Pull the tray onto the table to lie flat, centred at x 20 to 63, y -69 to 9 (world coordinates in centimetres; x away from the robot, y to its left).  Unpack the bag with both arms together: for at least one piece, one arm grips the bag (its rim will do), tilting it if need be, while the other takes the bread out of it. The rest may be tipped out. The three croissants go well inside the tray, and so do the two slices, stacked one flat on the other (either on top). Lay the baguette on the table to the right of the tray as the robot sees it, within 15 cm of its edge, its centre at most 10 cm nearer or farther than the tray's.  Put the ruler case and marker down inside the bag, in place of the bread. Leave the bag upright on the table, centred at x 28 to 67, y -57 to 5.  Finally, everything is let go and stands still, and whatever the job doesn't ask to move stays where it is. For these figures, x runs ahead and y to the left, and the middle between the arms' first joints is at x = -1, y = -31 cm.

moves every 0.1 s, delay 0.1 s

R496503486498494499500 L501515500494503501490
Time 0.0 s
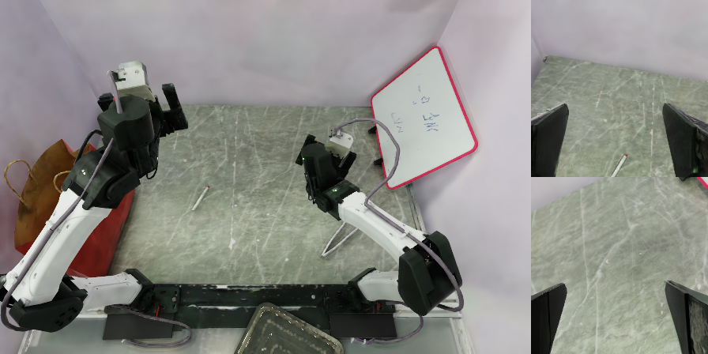C559 R544693386530533589592515463087 L439627374486512598598491515088

R493507472495488498500 L503531500489505502490
R492507467495486498500 L504537500486506503492
R490503461495483498492 L505545500484508503489
R488503461494482497492 L506545499483510503490
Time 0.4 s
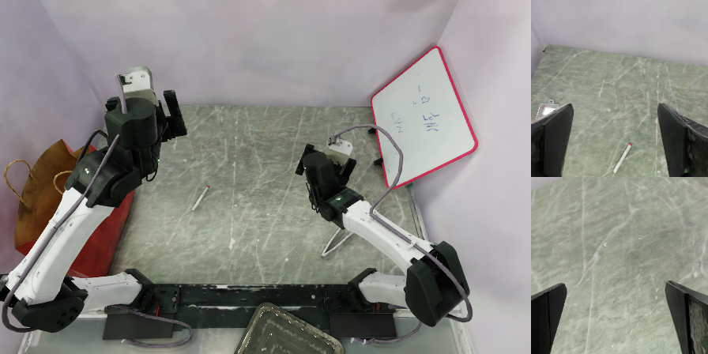C559 R543696379521537591595514472086 L440636374488522597599495513076

R489507463493483496494 L506542499484509502493
R489510461492482495500 L507543498483510502489
R489512459492481495500 L509544498483511502490
R491512462492483495500 L508542498484510502492
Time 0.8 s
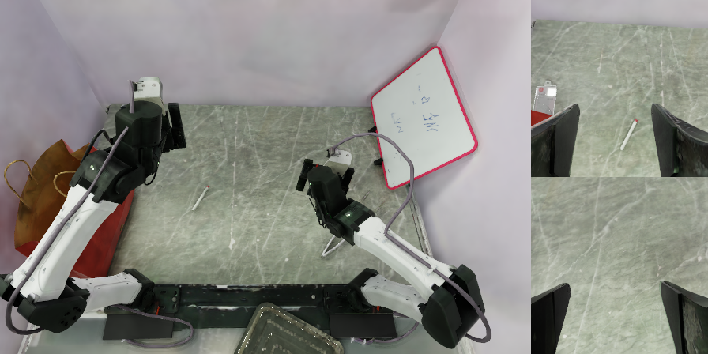C559 R538698366504543590599511491080 L440651374496540592600500505060

R491511460492482495492 L508546498482510502490
R491512459492481495492 L509545498482510502490
R492513461492483495494 L507541499484509502493
R492514459492482495500 L507544498483510503492
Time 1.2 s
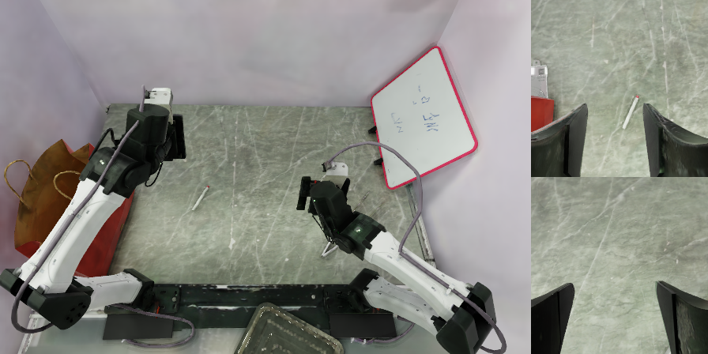C559 R535700355491548587599509505072 L442663374500553585600502499050

R491513458492482495500 L507545498483511504493
R492514461492483495500 L506539498485511503494
R493514459492482494493 L506541498484511504500
R494514459492483495493 L506542498484511503500
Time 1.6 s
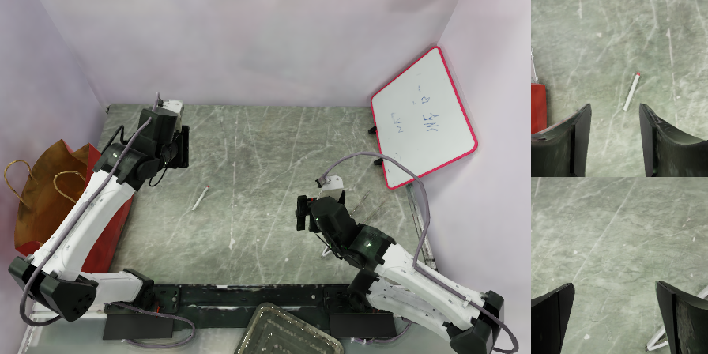C559 R532702344477554581597507522070 L443676373504567574600504491043

R494514462492484495494 L506538498485511503500
R494514460492484495495 L506542498484511503500
R494514459492484496500 L506543498483512503500
R494512462493485496500 L505539498485511503500
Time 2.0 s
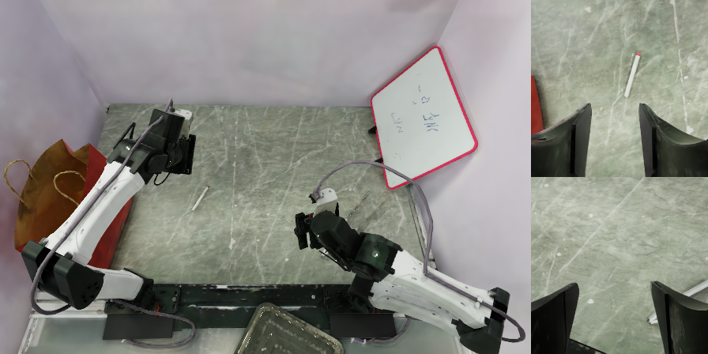C559 R528705332465560572592505540061 L444688373507578562598505483043

R495512460492485497500 L505542497484511503500
R495512460492486497500 L505543497483511503500
R495511463492487497500 L505538497485511503500
R494511462492487497492 L504541497484511503500
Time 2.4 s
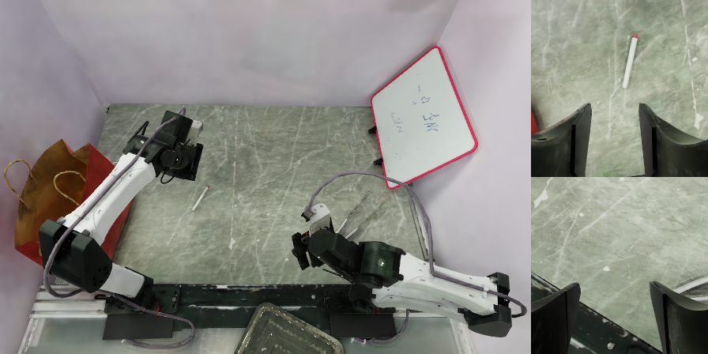C559 R525708318453566558581506558060 L445703373508588546596505474043

R495510462492487497492 L504543495483511503500
R495509465493488498495 L503538496484510502500
R496510462493487498500 L503540495483510502500
R498511461493488498500 L503539495483511502500
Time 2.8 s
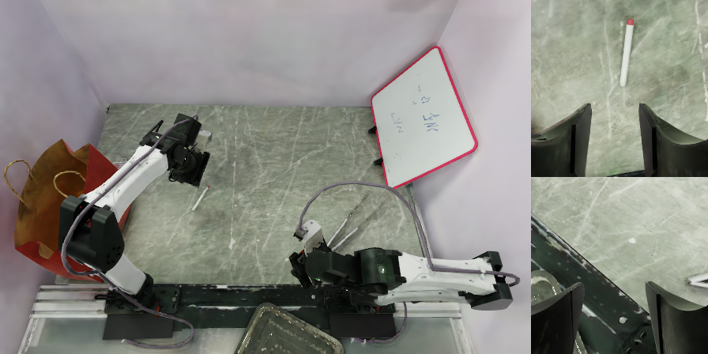C559 R522711306446571545571509570053 L446716372507595530594504466043

R499513461493488497500 L504536496484511502500
R503516460493489497500 L503523497489508501500
R507519462494491496500 L503508499495506499500
R509519463494492497500 L503494502500504498500
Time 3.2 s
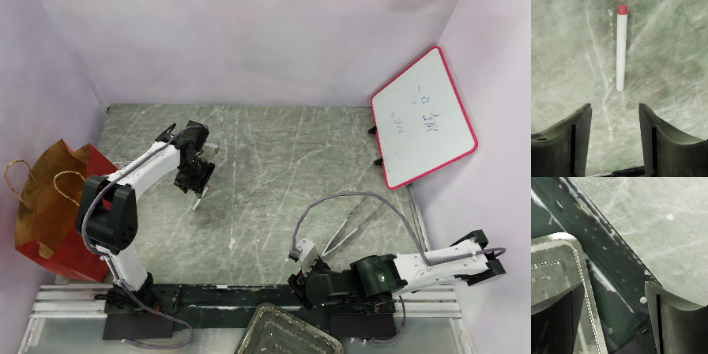C559 R522715292441575529557513581053 L446725370506598517592502461043

R507514473496495498500 L503491503501503497500
R506512482498499499500 L502491503501503498500
R505510486499500500500 L502490503501503498500
R505510488500500500500 L502491503502502498500
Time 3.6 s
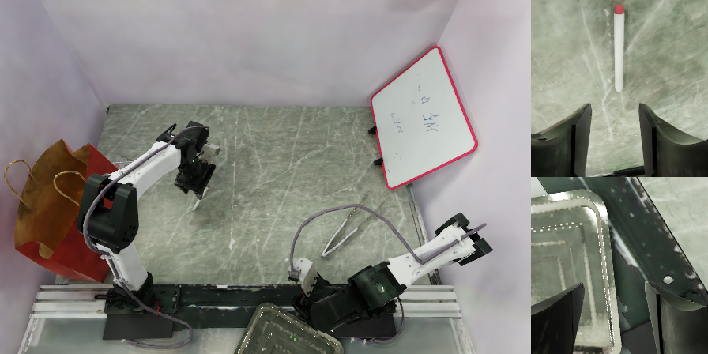C559 R524718283441578521551517584053 L446725370507598517591501459043

R505509490501500500500 L502492503
R503506495502501501500 L501495501
R502505497502502501500 L500496500
R501504499502502501500 L500496501
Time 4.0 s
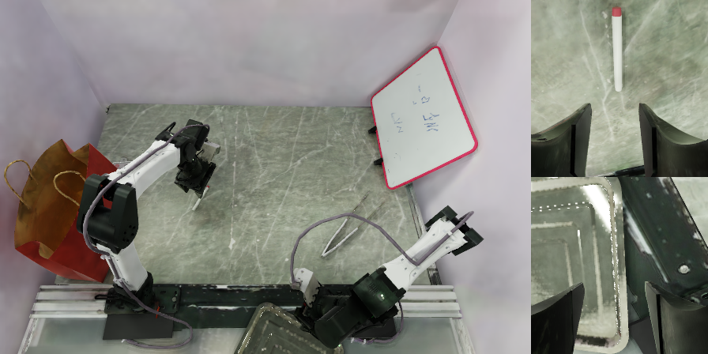C559 R526721278441579516547518586053 L447724371508598517591500458043

R500504500503502501500 L500497501
R500504500503501501500
R500504499503501502500
R499503501503502502500
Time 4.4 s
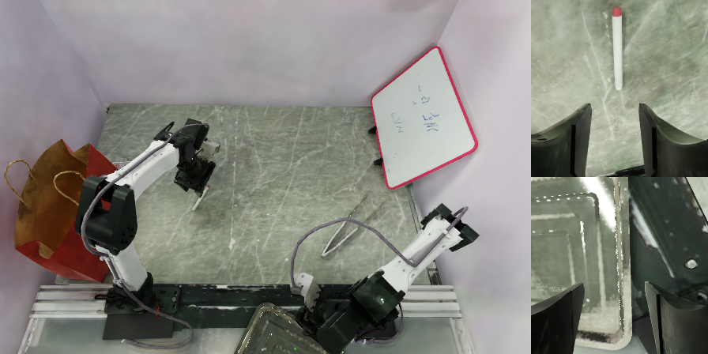C559 R527722276442580514546518587053 L447723371509598519591500458043

R497501503503502503500
R496500505503503503500
R496499506503503503500
R496498506503503503500
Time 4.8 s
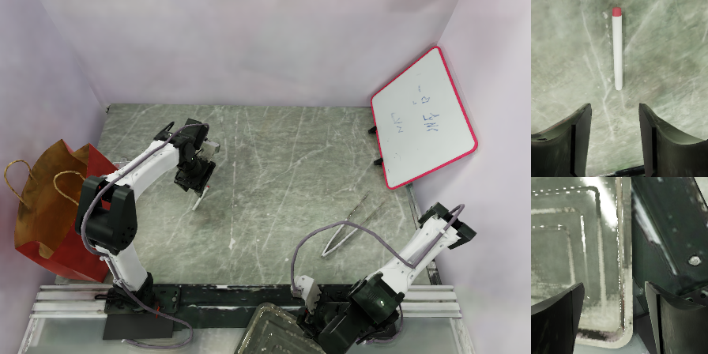C559 R527723275442580514546518587053 L447723371509598519591500458043

R496498506503503503500
R496499505503502502500
R497499504
R498500502
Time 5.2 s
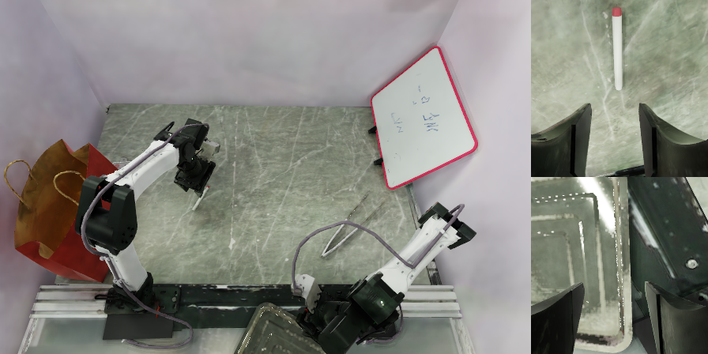C559 R527723277441579517547517586053 L447723371509598519591500458043

hold
hold
hold
hold
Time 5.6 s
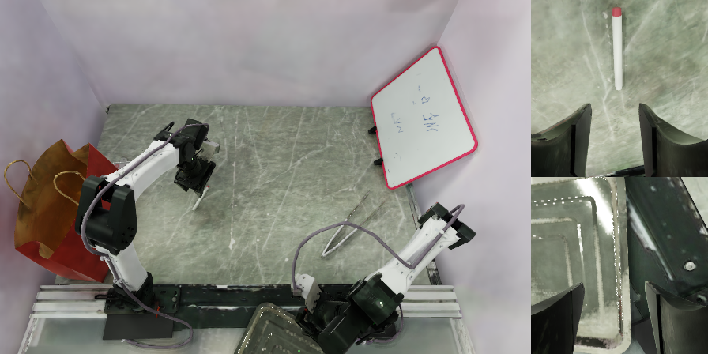C559 R526723277440578518548517586053 L447723371509598519591500458043

L501513500500500500494
L501526499500501500494
R500512499500499500493 L501535499499501500493
R500522499500499500493 L501541496
R500526499500499500494 L501536498498502501500
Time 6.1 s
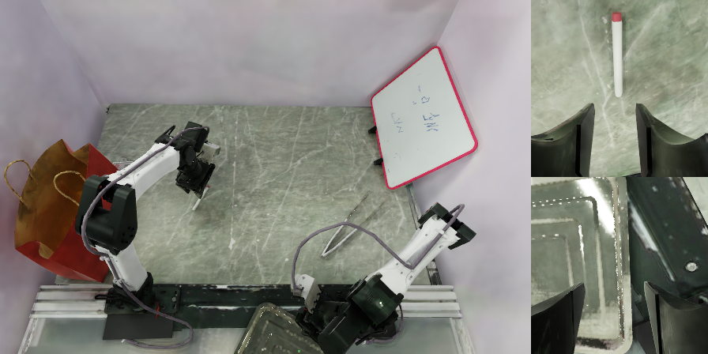C559 R526725277441578518548516586047 L447728371509598519591500458036

R498522498499499501495 L501531499
R495516496498499502495 L501526498
R495514496 L501522497
R497512496 L500521496
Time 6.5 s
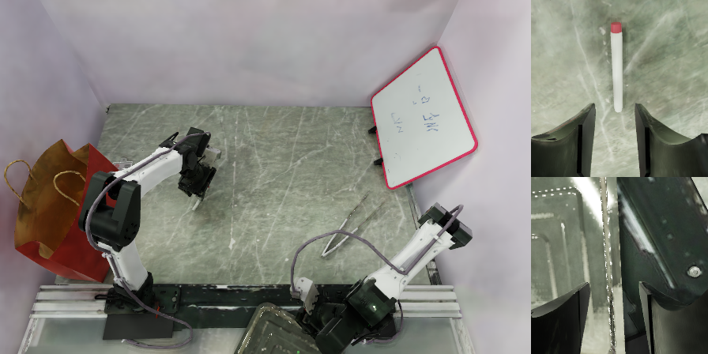C559 R527733277441578518547516587042 L447733372509597520591500458036

R497508496 L499519495
R498506497499499501494 L499520494497502501500
R498507497499499501494 L499521493497502501500
R499508498499499500495 L498523492497502501500
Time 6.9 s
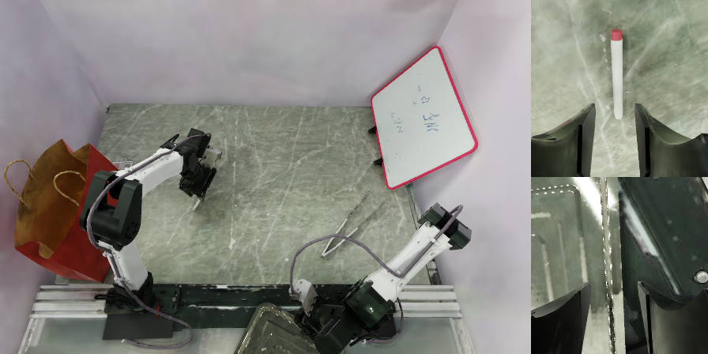C559 R526736277440578518547517587037 L447735373510597521591500458036

R499509499 L498524492497502501500
R499507498 L499521493497502501500
R499504498 L499518494497502501500
R499502498 L499515494497502501500
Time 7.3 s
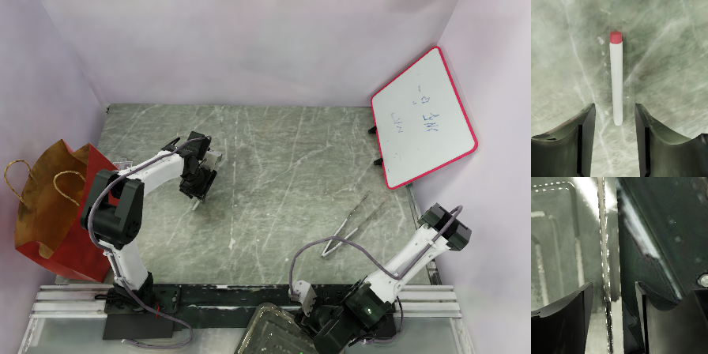C559 R526737277440578518547517587036 L447737373510597521591500458036

R500501499499499500464 L499514493497502501464
R501501499500499499464 L499514492497502502464
R501501500500499499476 L499514492497502502477
R501501500500499499486 L498513493497502501500
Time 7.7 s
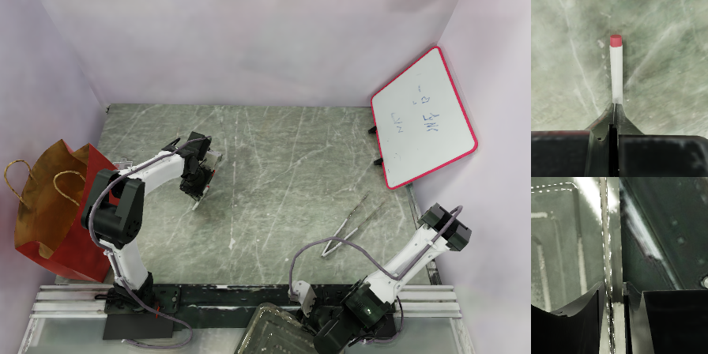C559 R526737276439578517547517587015 L447738372509597520591500458000

R501501500500499499486 L498509495
R501501500500499499485 L498508495
R502501500 L499508495
R502501500 L499508495
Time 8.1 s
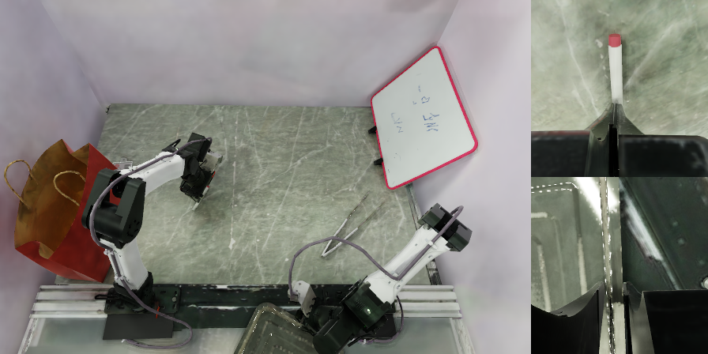C559 R525737276439578517546517587015 L447738372510597520590500457000

R502501500 L499508495
R502502500 L499508495
R502502500 L498508495
R502502500 L498508495
R502501500 L498508495
R502501500 L499508495
R502501500 L499508495
R502501500 L499508495
R502501500 L498508495
R502501500 L499508495
R502501500 L499508495
R502501500 L499499495498500501504
R502501500 L498490495
R502501501 L498490495
R502501501 L498491495
R502501501 L498491496498500501532
R502501500 L499491497498500501532
R502501501 L499491496498500501526
R501501501 L500491498
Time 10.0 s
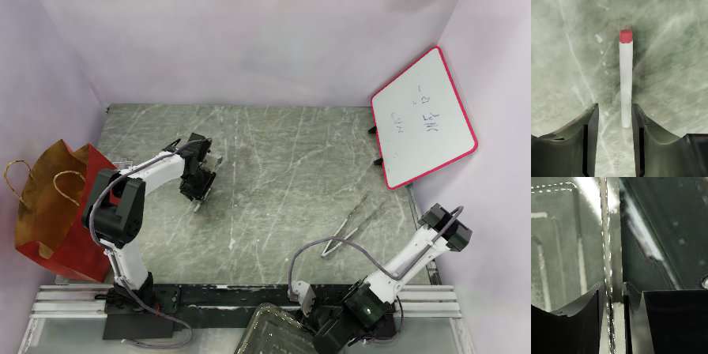C559 R525737276439578517546517587015 L446738371508598518590500457031

L501491501
L502491504
L502493505
L502495503
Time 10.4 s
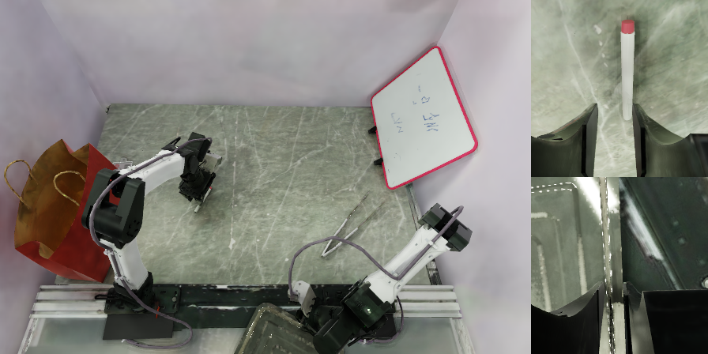C559 R526737276439578517546518587015 L446737370508598517590500457031

L501497502
L501498501
L501498502
L501498502
L501498502
L501498501
L501498501
hold
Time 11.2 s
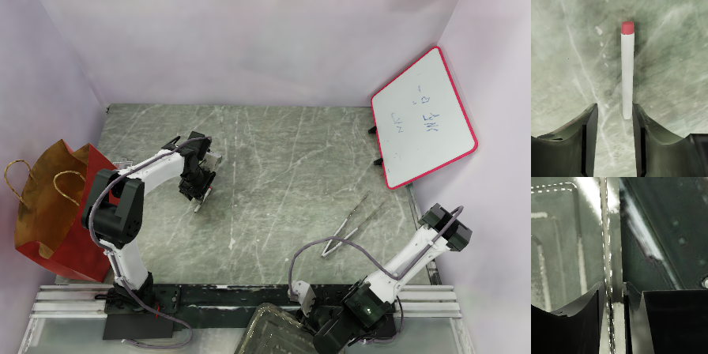C559 R526737276439578517546518587015 L446736371508598517590500457031

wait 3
L506502502499499500500
L511503504498499501500
L511503505
L509510502496499502500
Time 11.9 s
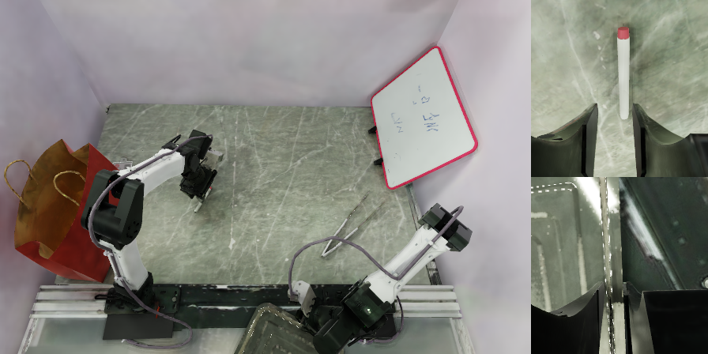C559 R526737276439578517546518587015 L450734373510597520590500456031

L503517496494499503500
L500519495493498503500
L500518495495499503500
L499517497496499502500
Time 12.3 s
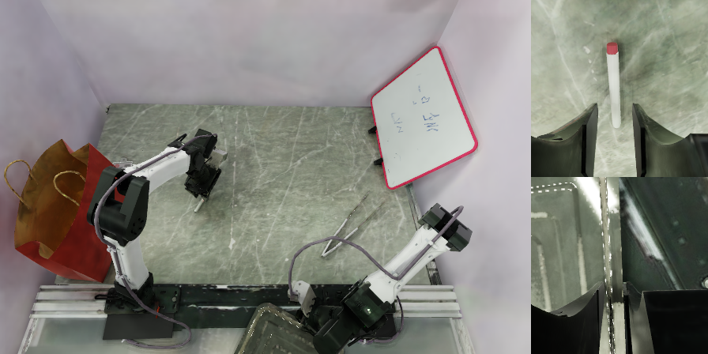C559 R526737276439578517546517587015 L451737373509598518590500457031

L499517497497499502500
L498518497497499502500
L498517497497499502500
L498516496496500502500
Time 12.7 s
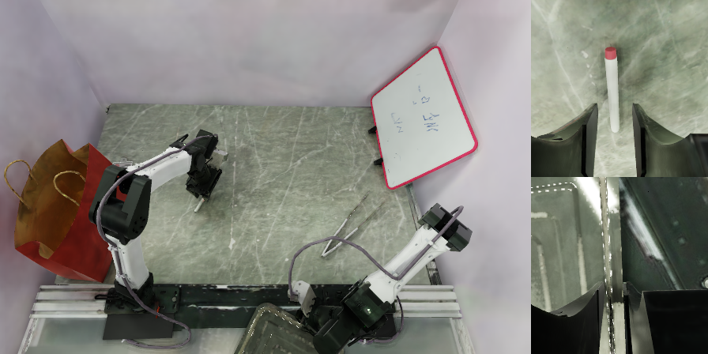C559 R526737276439578517546517587015 L452737374509598518590500457031

L497515495496500502500
L497515494496500502500
L497514495496500502494
L497512495497500502494
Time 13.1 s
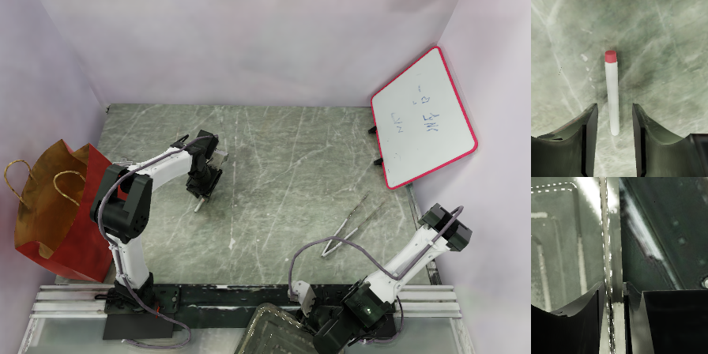C559 R526737276439578517546517587015 L452739373508598517591499458028

L497509495497500501489
L498504496499500501489
L498502497499500500489
L499501498499500500490
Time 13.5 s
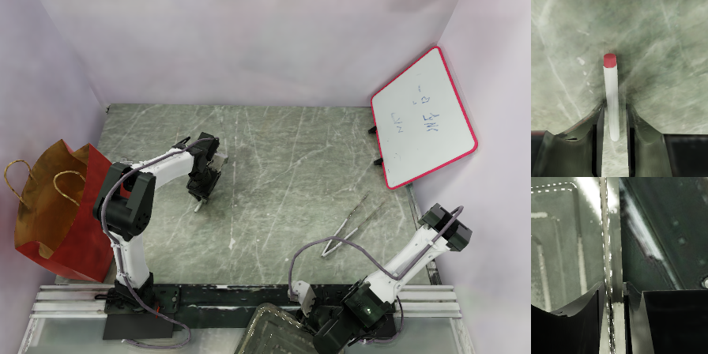C559 R526737276439578517546517587015 L451741373508599515591499458014

L498501498500500500491
L498501499500500501493
L498501499500500501494
L498501499500500501495
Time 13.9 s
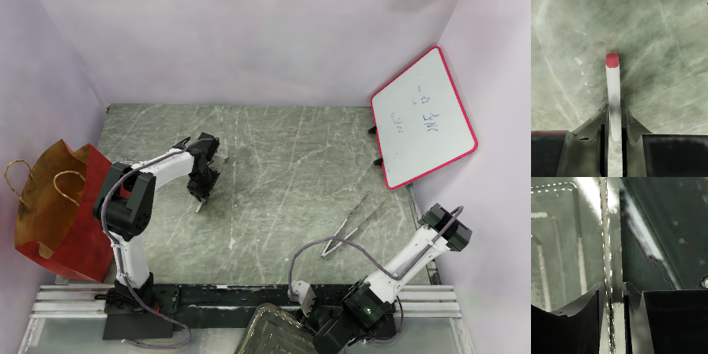C559 R526737276439578517546517587015 L452741372508598515591499458010

L498501499500500501495
L497501499500500501504
L498501499
L498501499
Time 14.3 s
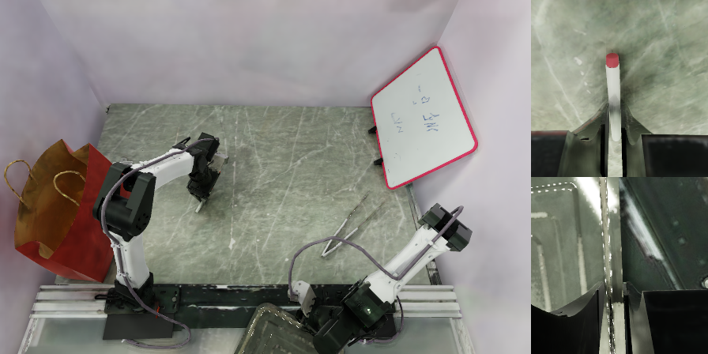C559 R526737276439578517546517587015 L452741372508598515591499458010

L498501499
L498501499
L498501499
L498501499
L498501499
L498501499
L498501499
L498501499
L498501499
L498501499
R498494501 L496488499
R496487502500499500490 L495475499499499501500
R486487505500494500490 L480473499499494501500
R475487508500490501490 L468472502500490499500
R473487508500490503490 L470472506502490497500
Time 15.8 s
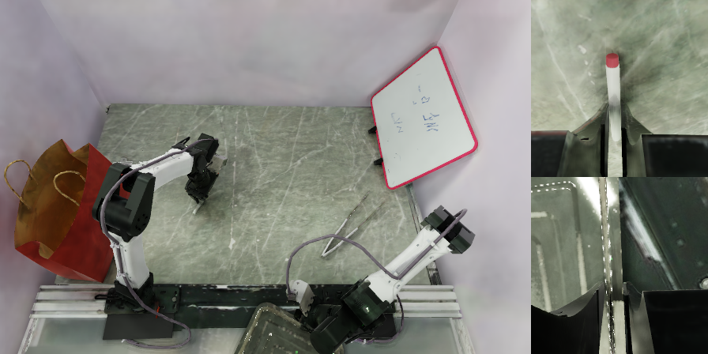C559 R524737278443581514545516588015 L445739371504599513593501462010

R466487510501486505490 L465476508504488497500
R461488512501483506490 L465483504502488497500
R461488512501484506490 L471487501501490497500
R459487519501483507490 L468488503501489497500
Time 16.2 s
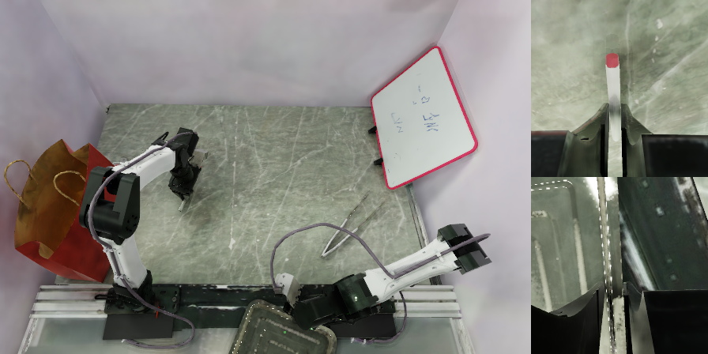C559 R517737283443582506534518592015 L433737372501599514597502475010

R458487523502482508490 L467486504502489496500
R459487527503483508490 L469485504503490496500
R460487533504484509490 L467485504503490496500
R462487537505485509490 L467486504504490497500
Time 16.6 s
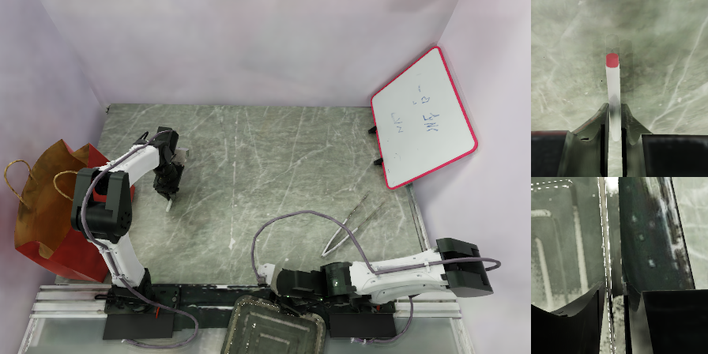C559 R510737288443582495523521595015 L423737372499599514599503487010

R465487540506487509490 L470487505503490497500
R467486546507489509490 L477493505503493497500
R470487551508491509490 L485498506504495497500
R473487553509493509490 L492501507504498497500
